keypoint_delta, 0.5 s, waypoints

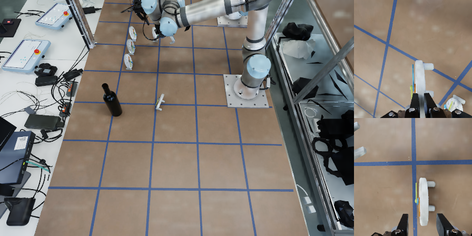R -140 877 1207, 32 95 -5, -95 32 1, 40. L -23 824 1052, 27 84 46, -85 44 -30, 10. Camera 1008, 3 88 48, 100 -4 0

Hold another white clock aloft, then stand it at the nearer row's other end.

R500500500504498500496501500 L499477511523475530491475535
